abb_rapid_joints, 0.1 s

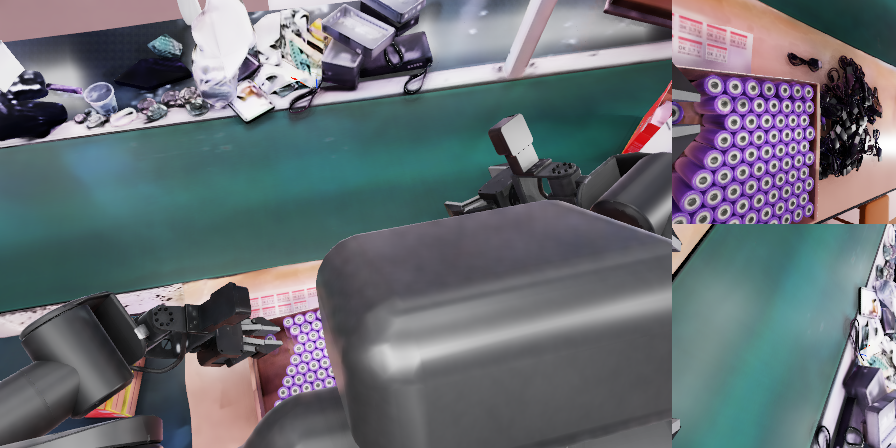R joints 2 -46 5 -127 -48 61 0, 433 -227 153, 61 36 -71, 51 -86 -1, 107. L joints -10 73 -52 -122 22 13 -33, 253 147 80, 3 -71 -71, -100 -5 1, 18. Camera 16 78 852, 48 -9 -87, -18 -98 0
T_ROB_R: MoveAbsJ [2.2,-45.7,4.6,-127.3,-47.6,61.1,-0.2], vmax, fine, tool0;
T_ROB_R: g_MoveTo 106.6;
T_ROB_L: MoveAbsJ [-9.9,73.3,-51.6,-121.9,21.9,12.5,-33.5], vmax, fine, tool0;
T_ROB_L: g_MoveTo 17.8;

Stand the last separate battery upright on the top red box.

T_ROB_L: MoveAbsJ [-10.7,77.2,-49.7,-127.3,25.5,14.7,-32.9], vmax, fine, tool0;
T_ROB_L: g_MoveTo 10.9;
